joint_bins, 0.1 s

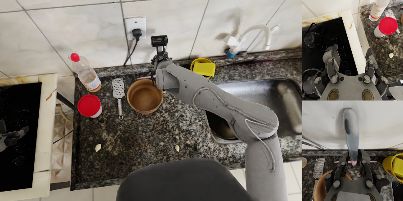R joints -173 74 169 -64 17 46 17, 698 -82 164, 82 3 -57, 1 -100 -3, 25. L joints 62 29 -39 -103 -10 -23 -4, 409 524 211, 74 -19 -65, -25 -97 0, 78. Camera 185 21 908, 36 -4 -93, -12 -99 0

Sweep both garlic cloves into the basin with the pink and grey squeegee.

132 122 129 115 127 136 124 0 128 128 128 128 128 128 128 166
